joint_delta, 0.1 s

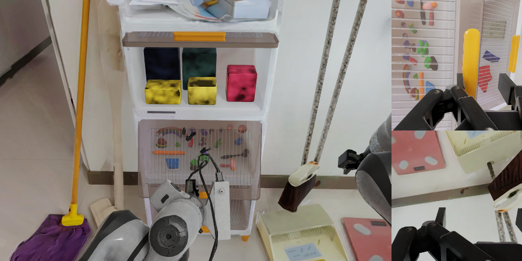R joints 7 -74 3 -153 -8 107 22, 285 -376 406, 48 -12 -87, 25 97 0, 89. L joints -4 -68 -65 -163 -37 155 -126, 303 50 281, 80 -12 -59, -60 -3 -80, 50. Camera -322 33 947, 83 2 -56, 3 -100 0

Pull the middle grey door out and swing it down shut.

R500500500500500500500501 L557611469501458615570499
